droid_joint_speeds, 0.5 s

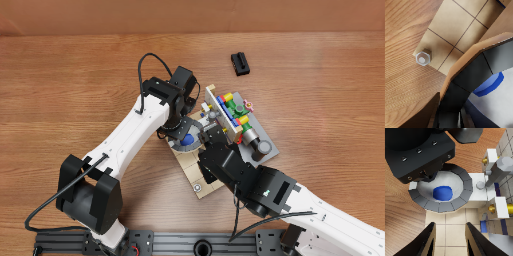R joints 56 66 51 -32 18 20, 229 -5 200, 61 36 -71, 49 -87 -1, 32. L joints -27 103 86 -71 1 -1, 299 86 134, 2 -3 -100, -46 -89 2, 19. Camera 25 33 888, 36 0 -93, 0 -100 0

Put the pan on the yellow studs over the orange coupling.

[0.00, 0.00, 0.00, 0.00, 0.00, 0.00, 0.64, -0.02, 0.03, 0.04, -0.02, -0.02, -0.01, 1.00]
